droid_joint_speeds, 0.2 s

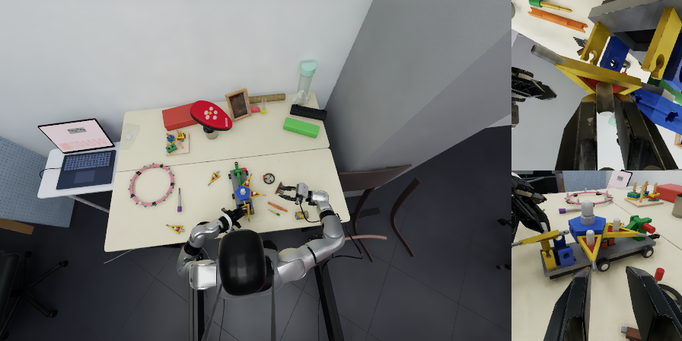R joints -41 -73 68 26 86 -35 72, 286 -161 122, 27 95 -13, 96 -28 0, 27. L joints -17 36 -12 -42 96 -60 -21, 230 11 92, 49 -73 -48, 61 68 -41, 12. Camera 45 -41 994, 38 -2 -93, -9 -100 -2

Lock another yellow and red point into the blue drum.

[0.00, 0.00, 0.00, 0.00, 0.00, 0.00, 0.00, 0.68, -0.11, 0.01, 0.00, 0.06, -0.15, -0.04, -0.13, 1.00]
